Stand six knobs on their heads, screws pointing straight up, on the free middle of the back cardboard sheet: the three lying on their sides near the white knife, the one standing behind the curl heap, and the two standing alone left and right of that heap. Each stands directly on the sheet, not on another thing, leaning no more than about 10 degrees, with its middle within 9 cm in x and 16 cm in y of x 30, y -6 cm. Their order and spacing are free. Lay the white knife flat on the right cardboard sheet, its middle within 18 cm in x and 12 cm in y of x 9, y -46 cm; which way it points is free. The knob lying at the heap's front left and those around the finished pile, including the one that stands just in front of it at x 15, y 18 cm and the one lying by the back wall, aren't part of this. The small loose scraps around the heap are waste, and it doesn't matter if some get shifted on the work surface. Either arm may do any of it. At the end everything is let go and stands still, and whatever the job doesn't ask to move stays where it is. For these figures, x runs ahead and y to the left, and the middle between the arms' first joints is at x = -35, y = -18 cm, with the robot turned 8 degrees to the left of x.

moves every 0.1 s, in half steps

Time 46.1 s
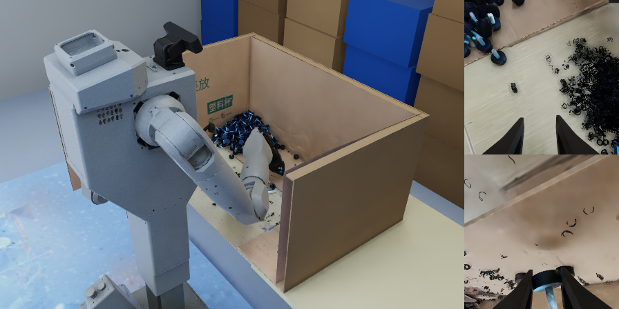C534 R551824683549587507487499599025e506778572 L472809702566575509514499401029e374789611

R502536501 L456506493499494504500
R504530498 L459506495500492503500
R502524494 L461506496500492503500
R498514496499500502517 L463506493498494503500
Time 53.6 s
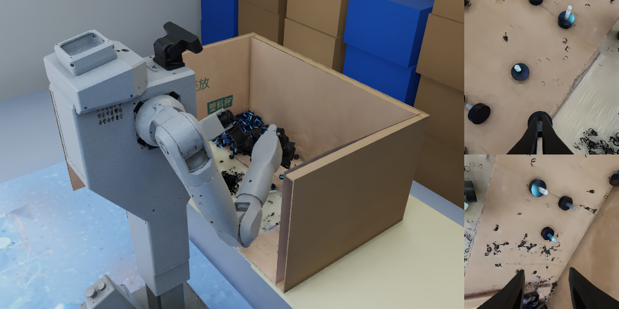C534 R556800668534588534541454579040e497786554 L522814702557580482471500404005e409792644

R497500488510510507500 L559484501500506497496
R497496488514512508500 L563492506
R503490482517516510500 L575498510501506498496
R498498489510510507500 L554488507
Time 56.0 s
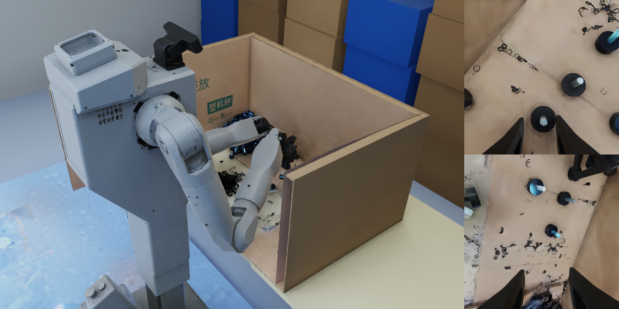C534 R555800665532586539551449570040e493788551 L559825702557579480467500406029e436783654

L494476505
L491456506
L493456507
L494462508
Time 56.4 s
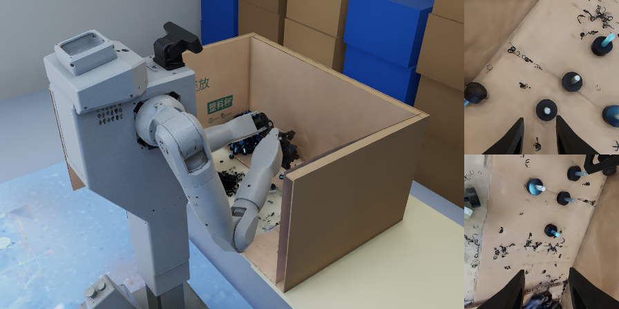C534 R555800665532586539551449570040e493788551 L557818704558579480467500405029e435783655

L493468503
L493474503
L496476502
L497480500
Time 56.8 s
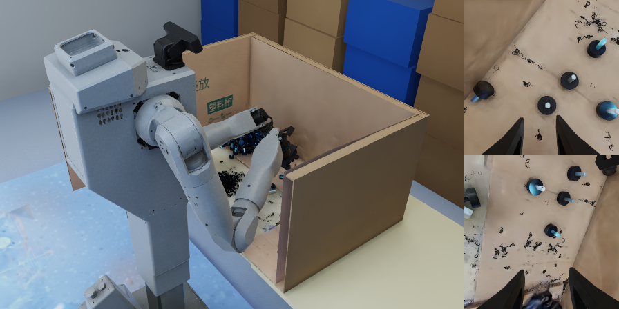C534 R555800665532586539551449570040e493788551 L556814705558579480468500405029e434783657

L497482500
L497482500
L497484500
L497484500
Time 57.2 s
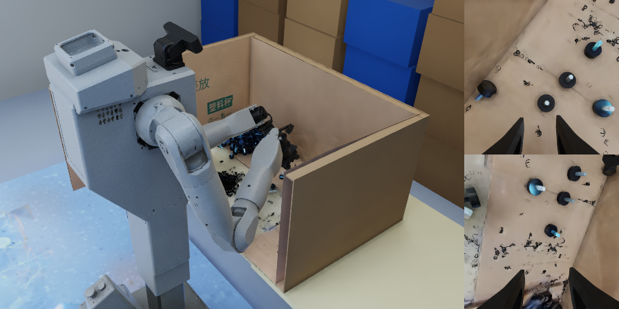C534 R555800665532586539551449570040e493788551 L555811705557579480468500405029e434783657

L498490499
L500494497
hold
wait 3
R498502503504500501500e497502498
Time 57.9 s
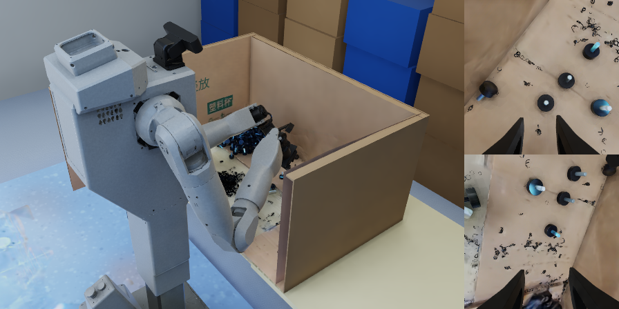C534 R555799665532586540551449569040e493788551 L555810705558579480467500405029e434783657

R487506508509500504500e490504493
R473514513515500511500e482506487
R459522515522502518500e471510482
R452526515528506523500e462514475
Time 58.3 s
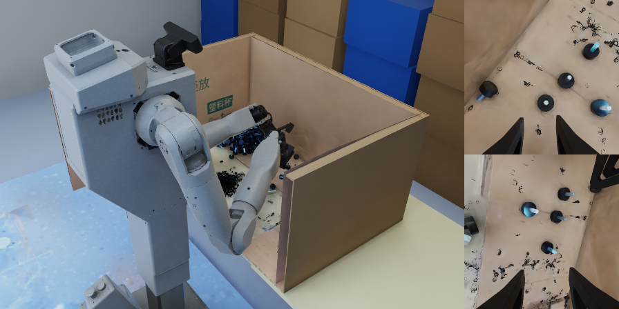C534 R550800669526582552556444561040e490789549 L555810705558579480467500405029e434783658

R445524515532508528500e454514472
R439524515537512531500e447514467
R443522511539518535500e443514463
R444522502537522537500e438514460
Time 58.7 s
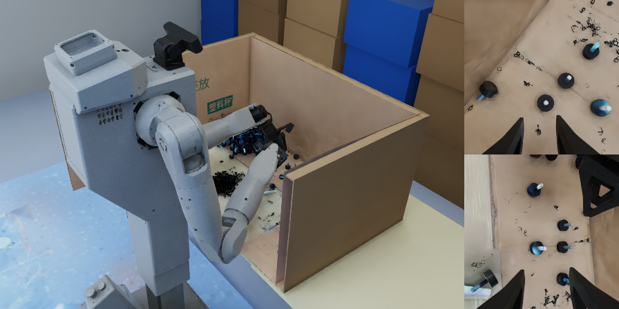C534 R541802673515569570573444539040e481791542 L555810705557579480467500405029e434783658

R451520492535526537500e435512460
R459520485532530541500e433510459
R465522477529534541500e432506461
R473528468525538540500e433504459
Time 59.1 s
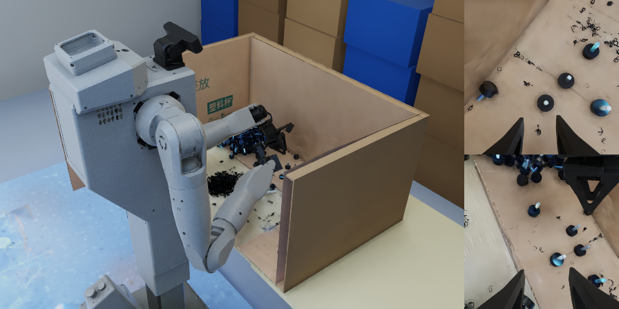C534 R535805670517555582592461508040e470793534 L555810705557579480467500405029e434783658

R477534461519538538500e435502460
R477540456515536538500e437500464
R482540453511534535500e440498467
R482542453507530532500e448496470
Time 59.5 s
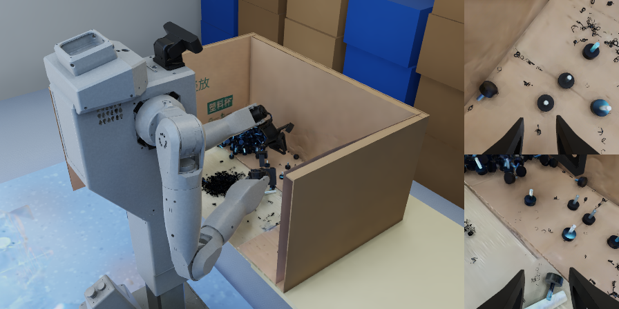C534 R533811662524551582597485480040e459792527 L555810705557579480467500405029e434783658

R482540457502526528500e454496474
R484534464501522523500e462496480
R487524473503516517500e471496486
R490516483502510511500e481498492
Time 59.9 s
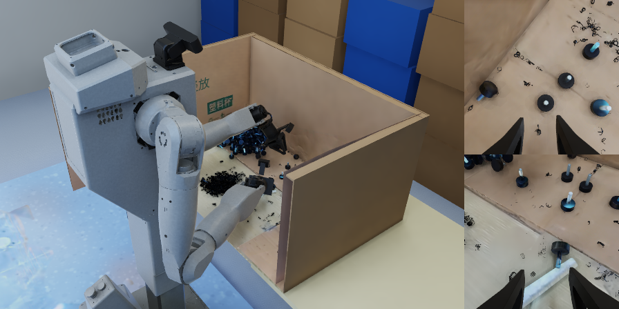C534 R530816655528554579594499467040e453792523 L555810705557579480467500405029e434783658

R494508491499504504500e490498497
hold
hold
hold
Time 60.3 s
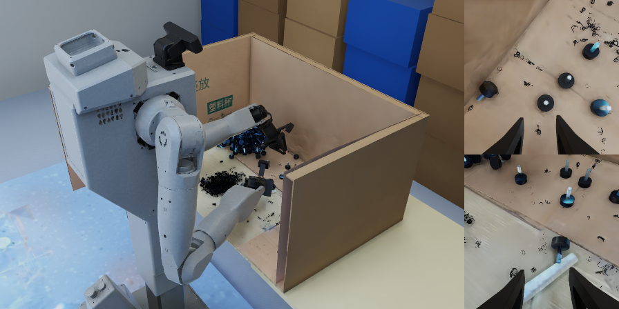C534 R530817655528555579594500466040e453792523 L555810705557579480467500405029e434783658

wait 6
R515514521503494500500
R529528538508490499500
R542540550510488497500
R543536556511488495500
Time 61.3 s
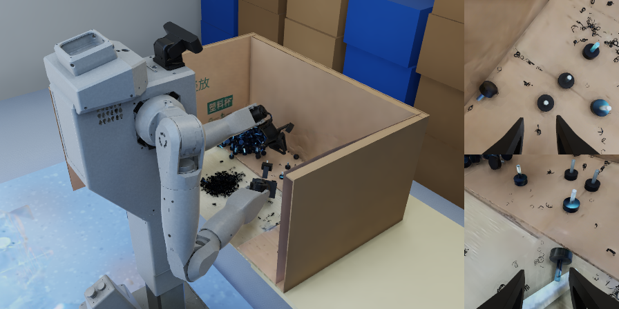C534 R534823661524550583596501472040e458792527 L555810705557579480467500405029e434783658

R527522537505492496500
R514514522
R506510519
R502512518
